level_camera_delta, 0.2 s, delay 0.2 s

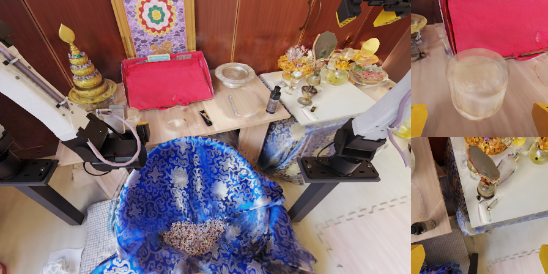R 428 194 603, -2 88 47, 100 0 4, 94. L -243 461 461, 4 26 96, 100 -3 -4, 88. Camera 500, 1 75 67, 100 -1 0

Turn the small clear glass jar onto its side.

R500500500 L499501521500502506499
